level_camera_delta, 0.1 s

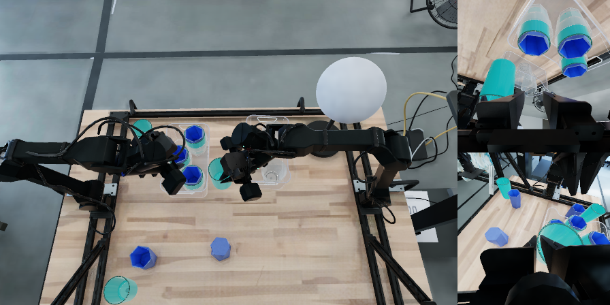R -20 788 292, -67 71 -22, -35 -5 94, 6. L -151 770 340, 55 75 36, -60 5 79, 26. Camera 1018, -1 90 43, 100 1 0

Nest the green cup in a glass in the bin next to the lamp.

R515500524499516500494 L479509520501497499499
